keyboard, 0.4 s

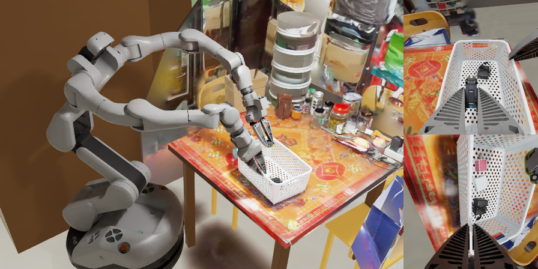R 259 1102 1328, 49 87 0, 78 -44 46, 8. L 304 1071 1506, 38 78 -50, -83 6 -55, 24. Camera 1236, 0 56 83, 100 0 0

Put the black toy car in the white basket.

R> x8 L> d32 f71 s33 k3 q16 l1 x24
